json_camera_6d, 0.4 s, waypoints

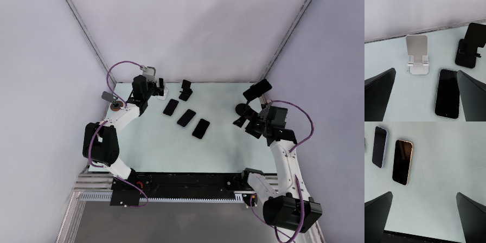R 309 25 761, -21 -25 95, 83 47 30, 86. L -153 -213 858, 24 -69 68, 97 20 -14, 86. Camera 856, -2 -51 -86
{"right": {"position": [0.309, 0.025, 0.761], "rotation": [0.516, -0.850, -0.109, 0.832, 0.466, 0.302], "gripper": 0.086}, "left": {"position": [-0.153, -0.213, 0.858], "rotation": [0.038, -0.697, -0.716, 0.971, 0.196, -0.139], "gripper": 0.086}}

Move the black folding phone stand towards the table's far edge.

{"right": {"position": [0.309, 0.025, 0.761], "rotation": [0.516, -0.850, -0.110, 0.832, 0.466, 0.303], "gripper": 0.086}, "left": {"position": [-0.181, -0.191, 0.854], "rotation": [0.038, -0.732, -0.680, 0.979, 0.163, -0.121], "gripper": 0.086}}
